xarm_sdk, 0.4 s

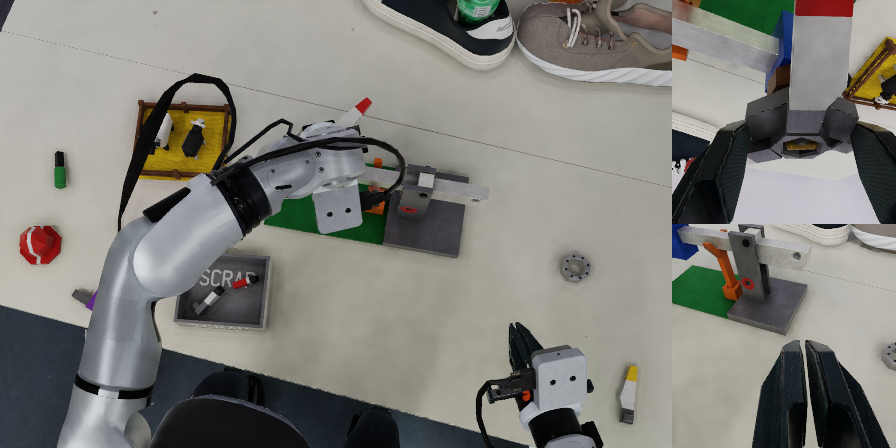R 246 -226 148, 83 43 -36, 45 -89 -1, 3. L 390 53 167, 35 23 -91, -50 87 3, 56. Camera 79 -60 947, 28 8 -96, 27 -96 0
right.set_servo_cartesian([246.5, -225.7, 148.5, -177.8, -68.7, 24.8])
right.set_gripper_position(33)
left.set_servo_cartesian([389.9, 52.5, 167.4, 178.1, 24.4, -151.1])
left.set_gripper_position(578)

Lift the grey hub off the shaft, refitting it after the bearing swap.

right.set_servo_cartesian([246.5, -225.7, 148.6, -178.0, -68.8, 25.0])
right.set_gripper_position(29)
left.set_servo_cartesian([390.9, 53.6, 194.6, 178.9, 24.2, -150.1])
left.set_gripper_position(469)
